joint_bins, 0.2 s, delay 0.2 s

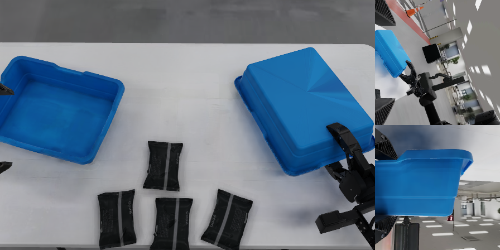R joints 5 -19 -23 -79 80 -46 -8, 509 -319 102, 91 38 -14, 13 5 99, 79. L joints 4 52 8 -99 47 -16 -83, 370 247 354, 10 -99 -2, -93 -8 -34, 107. Camera 129 -21 845, 46 2 -89, 5 -100 0

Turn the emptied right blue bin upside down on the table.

126 127 130 133 131 129 122 91 125 133 121 134 136 128 125 255
